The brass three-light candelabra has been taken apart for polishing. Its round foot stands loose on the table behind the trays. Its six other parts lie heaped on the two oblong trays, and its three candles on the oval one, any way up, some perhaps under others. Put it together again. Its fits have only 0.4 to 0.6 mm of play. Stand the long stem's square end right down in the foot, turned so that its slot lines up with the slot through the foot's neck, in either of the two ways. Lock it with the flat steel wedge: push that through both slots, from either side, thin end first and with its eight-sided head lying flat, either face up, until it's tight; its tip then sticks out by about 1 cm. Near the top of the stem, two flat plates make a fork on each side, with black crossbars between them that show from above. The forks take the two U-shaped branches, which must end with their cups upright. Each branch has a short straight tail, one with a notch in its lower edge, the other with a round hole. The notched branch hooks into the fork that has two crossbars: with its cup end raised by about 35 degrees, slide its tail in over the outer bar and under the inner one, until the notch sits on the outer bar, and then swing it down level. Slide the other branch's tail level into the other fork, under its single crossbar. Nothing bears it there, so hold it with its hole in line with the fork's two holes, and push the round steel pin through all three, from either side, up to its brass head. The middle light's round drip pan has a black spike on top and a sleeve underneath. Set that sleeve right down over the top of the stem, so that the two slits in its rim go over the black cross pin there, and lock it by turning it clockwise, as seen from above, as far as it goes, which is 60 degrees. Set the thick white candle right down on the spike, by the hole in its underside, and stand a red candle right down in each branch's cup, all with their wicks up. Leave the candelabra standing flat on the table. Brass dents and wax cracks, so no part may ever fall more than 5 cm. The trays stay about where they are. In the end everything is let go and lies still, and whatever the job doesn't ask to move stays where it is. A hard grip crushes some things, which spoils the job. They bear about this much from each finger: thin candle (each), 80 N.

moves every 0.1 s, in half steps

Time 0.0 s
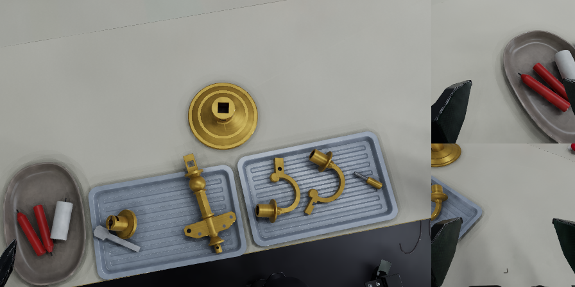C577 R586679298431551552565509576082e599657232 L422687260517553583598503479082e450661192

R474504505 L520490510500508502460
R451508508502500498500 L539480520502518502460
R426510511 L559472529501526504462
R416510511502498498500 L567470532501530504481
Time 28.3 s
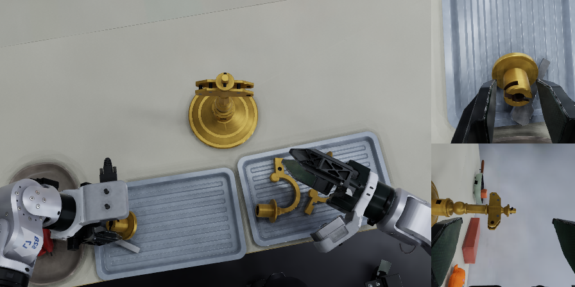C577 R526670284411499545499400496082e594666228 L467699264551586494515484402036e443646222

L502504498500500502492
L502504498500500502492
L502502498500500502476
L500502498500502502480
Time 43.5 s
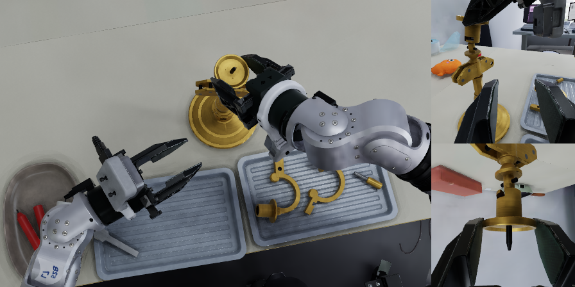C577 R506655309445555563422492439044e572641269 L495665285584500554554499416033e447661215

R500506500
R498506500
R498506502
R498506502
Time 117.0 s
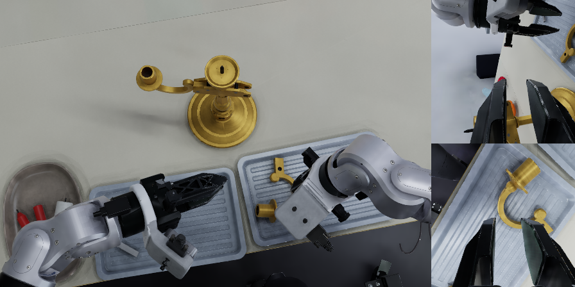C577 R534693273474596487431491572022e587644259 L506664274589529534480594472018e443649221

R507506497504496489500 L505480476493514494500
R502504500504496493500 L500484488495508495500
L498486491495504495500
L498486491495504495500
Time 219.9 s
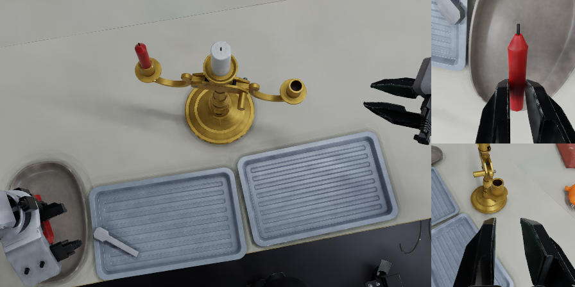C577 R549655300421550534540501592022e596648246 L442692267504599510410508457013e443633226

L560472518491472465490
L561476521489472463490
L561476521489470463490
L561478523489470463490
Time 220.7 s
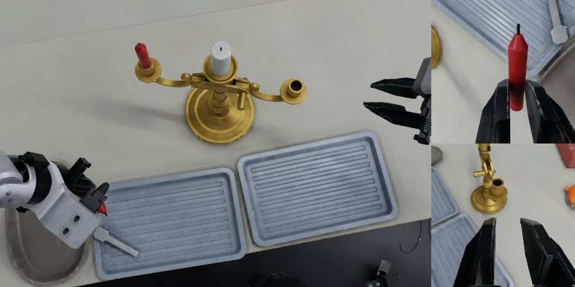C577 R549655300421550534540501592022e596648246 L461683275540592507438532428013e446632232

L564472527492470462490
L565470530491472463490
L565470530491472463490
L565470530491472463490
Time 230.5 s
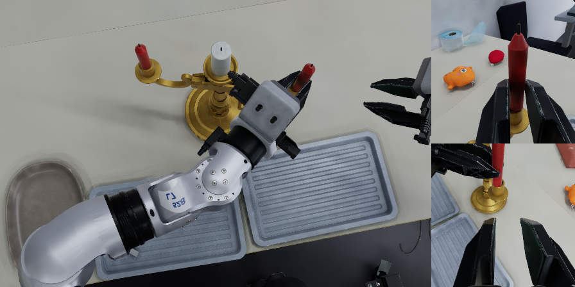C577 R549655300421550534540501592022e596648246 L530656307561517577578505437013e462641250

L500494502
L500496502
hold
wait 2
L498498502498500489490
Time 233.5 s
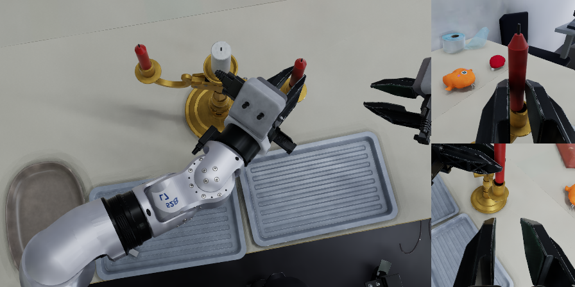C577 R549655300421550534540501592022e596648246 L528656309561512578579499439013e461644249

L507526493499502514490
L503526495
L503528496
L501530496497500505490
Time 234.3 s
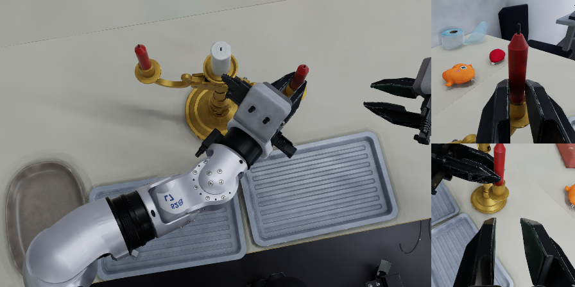C577 R549655300421550534540501592022e596648246 L529660308561515578579501438013e462645250

L503510496
L503510496
L500506498
L500504498
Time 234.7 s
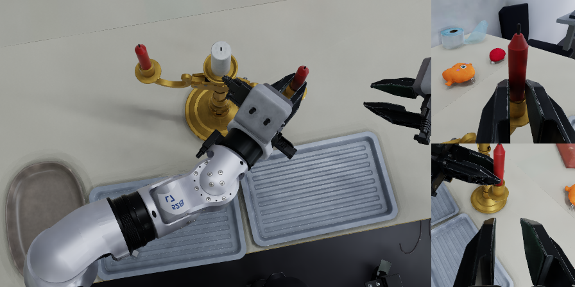C577 R549655300421550534540501592022e596648246 L529661308561515578579502438013e462645250

L500504498
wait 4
L500502500500502502514
L500502500500502500513
L500502500500500500511
L499494504
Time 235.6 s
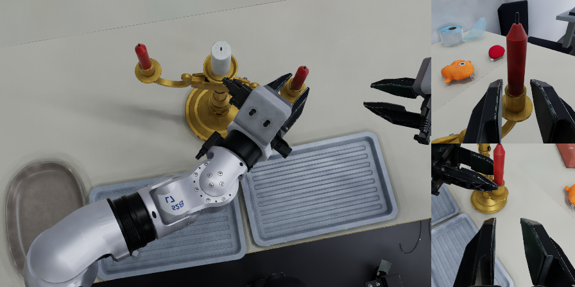C577 R549655300421550534540501592022e596648246 L529662308561517578578502438025e462645250

L499492504
L502492502
L502494500
L500494500
L500494500
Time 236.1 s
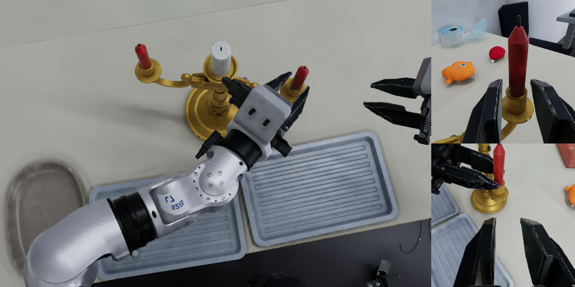C577 R549655300421550534540501592022e596648246 L529662308561516578579502438025e462645250

hold
hold
hold
hold
R487510483498500500500 L494498491
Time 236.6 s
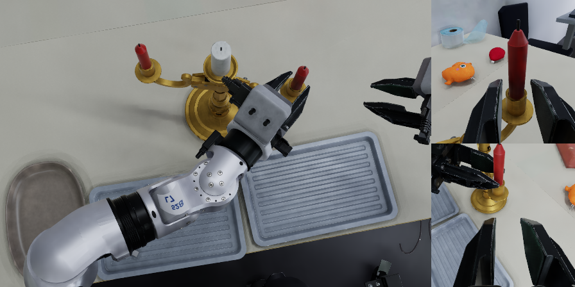C577 R549655300421550534540501592022e596648246 L529661308561515578579502438025e462645250

R476518468496502499500 L485498483
R457526452494502499500 L472496468500502502500
R447528448 L463496460499504504500
R454526454496500497500 L469496463
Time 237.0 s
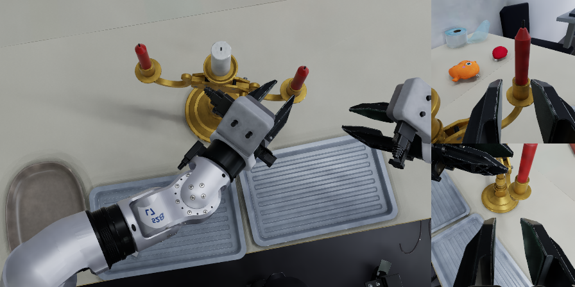C577 R542660292421552534541503591022e595653245 L523659304561515578579504438025e456643245

R454528456496502497500 L467498463498510508500
R450532457495502497500 L456500464498516512500
R446534456495500497500 L450500467499516514500
R446538456495500495500 L454498468499522516500
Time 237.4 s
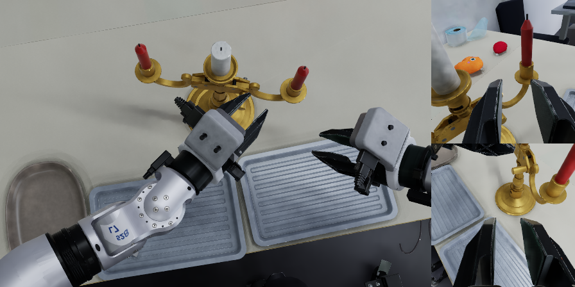C577 R535663286422552534542504591022e591660247 L515658299564518575575508434025e450639239

R444542454493502494500e461536519 L451498471498524518500
R446540454493500494500e471524510 L448500477498522520500
R443540449493496494500 L445502478498524520500
R432538451492496498500 L439500479499524522500
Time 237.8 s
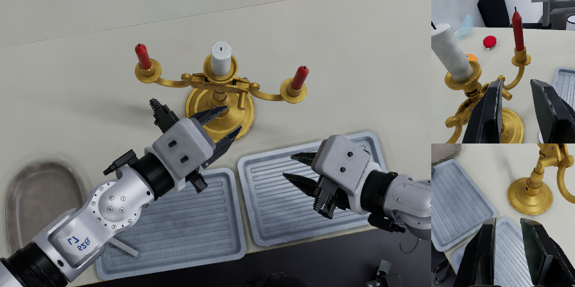C577 R525670280425556535545504589022e585665249 L506656294573526563560517422025e445632230

R436534456494496499500 L438500483500520520500
R432536453494496499500e494498509 L440498484500520518500
R430538453494496499500e483504511 L436496483498522520500
R436536456494498501500 L436496485500520518500
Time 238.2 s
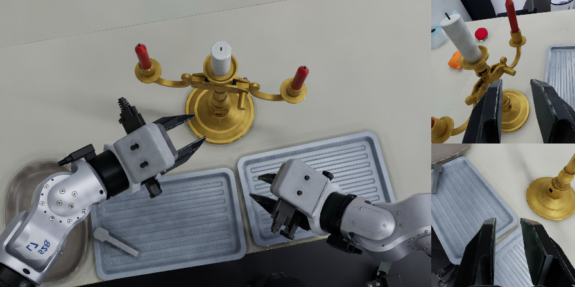C577 R514676273425557534545505589022e582667251 L496654290578535552546524415025e443629224

R432536455494498501500 L436494485500520518500e495500483
R433538458 L432496484500520518500
R437536460496498497500 L433492486500518518500
R440540463 L433490486502518519500
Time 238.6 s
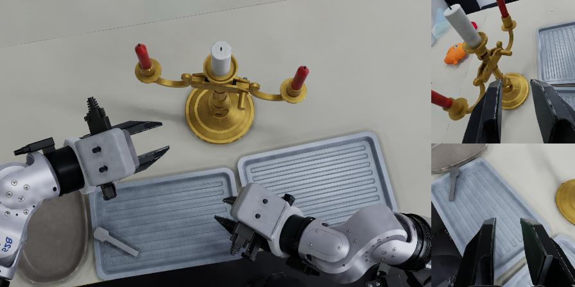C577 R503681267425558532544508589022e572672251 L486653287580544542531530410025e443629222

R436540464496500497500 L432492484500518518500
R438536465 L433492486500516518500
R440538465499500496500 L443494488501514515500
R436540462 L455496489501512513500
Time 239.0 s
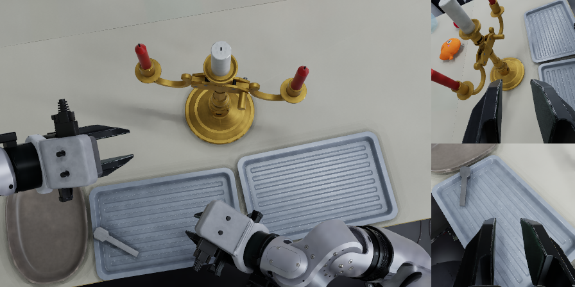C577 R493687262426559532546509589022e563677249 L477652284579552533517533407025e443629223

R436536462498498498500 L461496492500510508500
R442534466 L474498497499504504500
R446530466 L486500499
R449524469498498500500 L492502500
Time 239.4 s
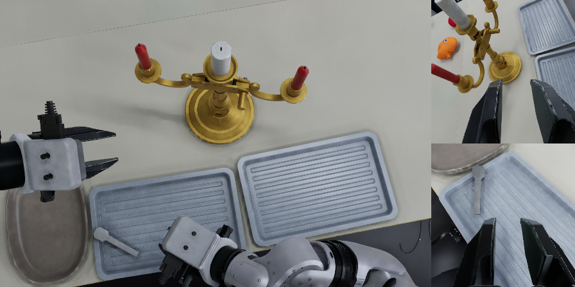C577 R484693258427560533547508588022e555679246 L473651283578555530512535407025e443629224

R459518471 L494502501
R468510475 L496502501
R474508478 L496502501
R474504478 L496502501
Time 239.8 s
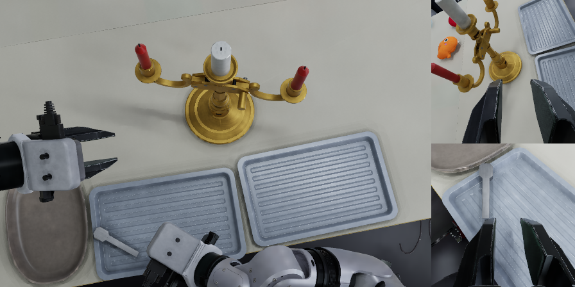C577 R480696257429562533548509587022e551680245 L473651283578555530512535407025e443629224

R474502478500494502500
R474500476500494502500
R476500479499494504500
R476498479501496504500
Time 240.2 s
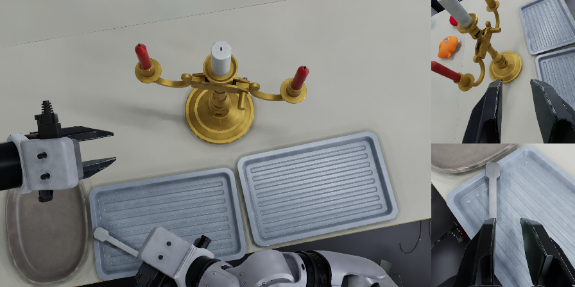C577 R477698255429562533548509587022e549680244 L473651283578554531513534407025e443629224

R478498479501496504500
R480494479501494504500
R487494483500494502500
R489490483499494504500
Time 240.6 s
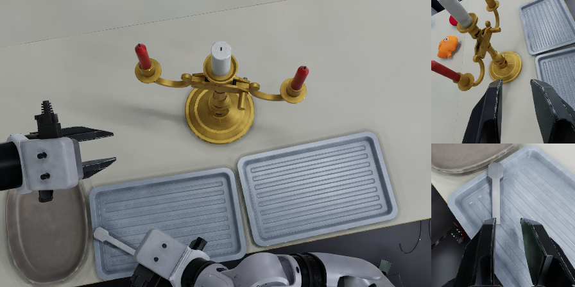C577 R476699255429562533548509587022e548680243 L473651283578554531513534407025e443629224

R489490483499494504500
R489490485501496504500
R489490485501496504500
R493492486
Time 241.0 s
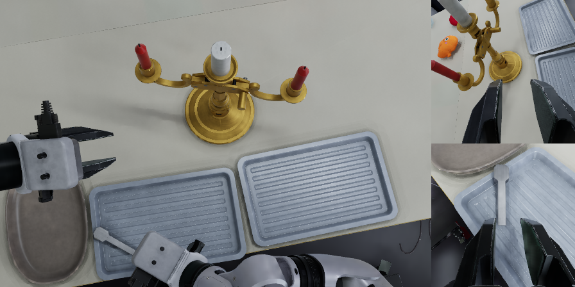C577 R475698254428562532547509588022e548680243 L473651283578554531513534407025e443629224

R495494493
R497494495
hold
hold
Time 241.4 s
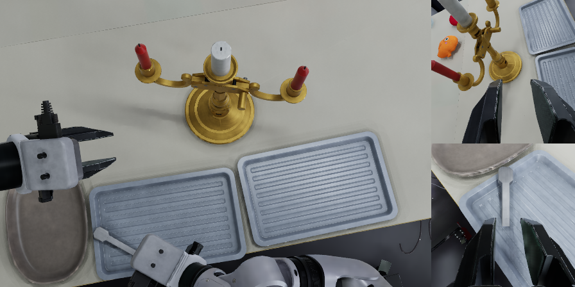C577 R474698253427561531546510588022e548680243 L473651283578554531513534407025e443629224

hold
hold
R493508503499498504508
R487514505498498508508
R480524510498500510500
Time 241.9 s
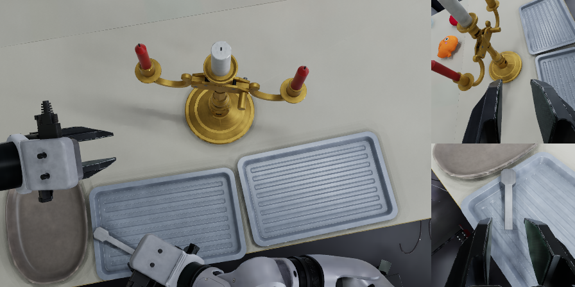C577 R473699253425559530545512589029e548680243 L473651283578554531513534407025e443629224

R477524514500500510496
R481520512500500508495
R485516511
R488516510
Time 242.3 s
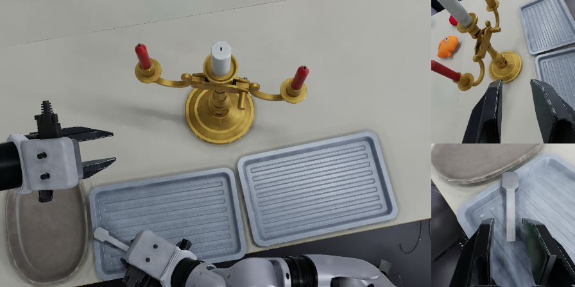C577 R470702254422556530544514588025e548680243 L473651283578554531513534407025e443629224

R488514510500500502500
R488510508
R488510510
R486510507
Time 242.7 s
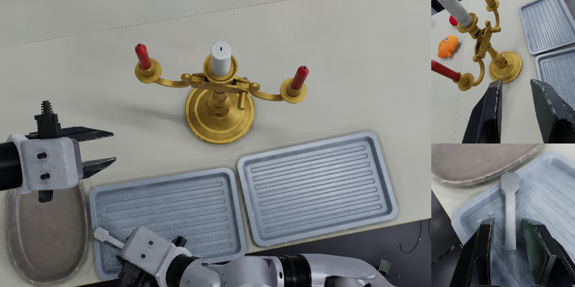C577 R467704255422555530544515588025e547680243 L473651283578554531513534407025e443629224

R491508506
R497506505
R499504504
R501504504500502498491
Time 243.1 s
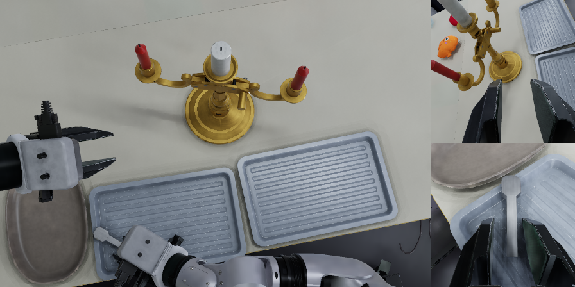C577 R466704256422554530544515588023e546679243 L473651283578554531513534407025e443629224

R501504504500502498491
R502502502500500498478
R502502502500500498483
R502502500500500498492
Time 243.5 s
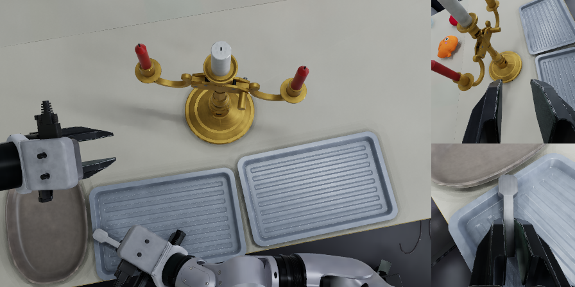C577 R466704256422555530544515588009e546679244 L473651283578554531513534407025e443629224

R502502502500500500492
R502502502500500500492
R502500502
R502502502
R502502500
hold
R500500500
hold
R500488500
R500476500
R504452503502498500492
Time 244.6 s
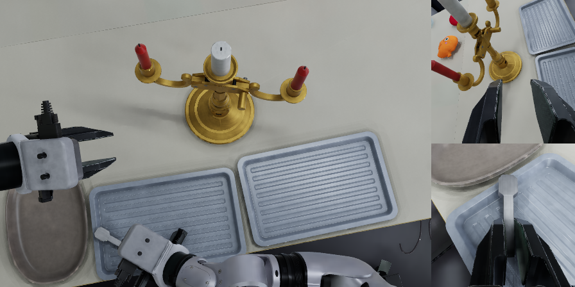C577 R467703257423556531545513588009e546679244 L473651283578554531513534407025e443629223

R504432503504494503492
R514424511506486501492 L503512486496500501510
R523426517510480500492 L508524473489500502510
R536432526515472499492 L513540456483502505506
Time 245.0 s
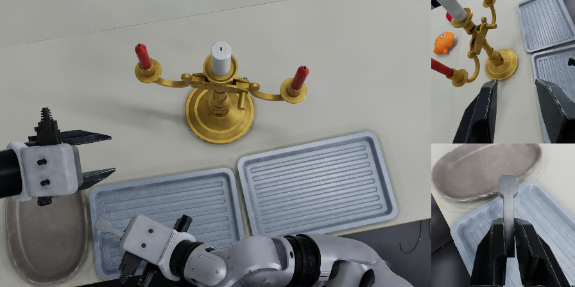C577 R471692260421555528538507592009e547675251 L472654281577556530514531406034e443629221

R539436527516466499492 L519550449479504504500
R543438529516464499492 L516550450481502504500
R541438527516464501492 L515546456483502505500
R541438527516464501492 L512528472489502504500
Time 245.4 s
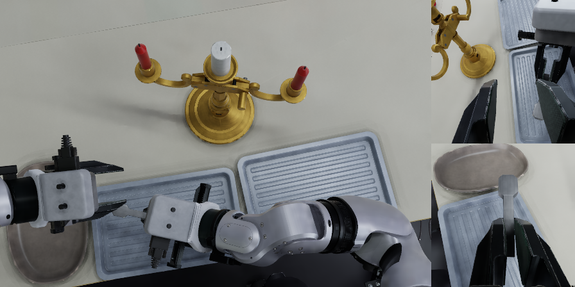C577 R479683266419555518518495598009e555667261 L475661273577560523513521403035e442628217

R537442526514466501492 L507514487494502501500
R523454519510476502492 L503506496
R517458518509480504492 L500504498
R515460517509484504492
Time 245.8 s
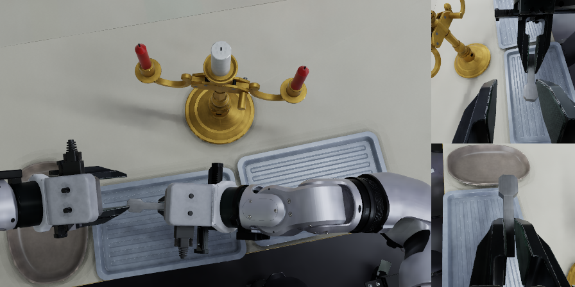C577 R485678269418557507502490600009e562659266 L475662272577560522512519403035e442628216

R518460524512486502492
R511464517509486504492
R505470515507492506492
R503474515507494506492
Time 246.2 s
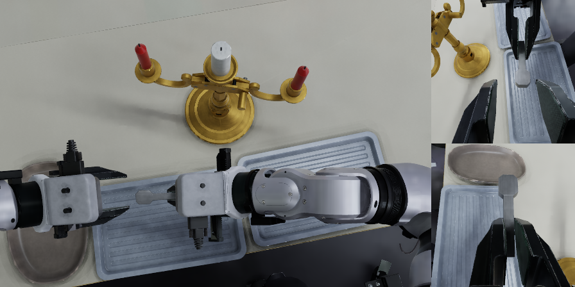C577 R488674271418557503494487599009e566655267 L475662272577560521512519403035e442628216

R503476515507494504492
R507474518507494504492
R507476518507494504492
R506476520507494504492
